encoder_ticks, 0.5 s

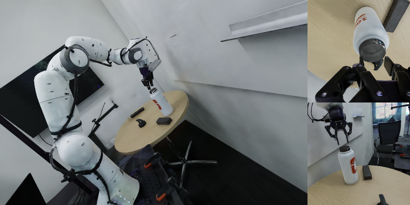R joints 23 23 18 -98 17 119 -101, 467 -462 259, 26 23 -94, -65 76 0, 45. Camera -626 -282 546, 93 -11 -34, -30 -78 -56
2311,2313,2248,931,2240,3404,901,45

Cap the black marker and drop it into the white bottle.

2470,2230,2231,965,1950,3298,1185,45
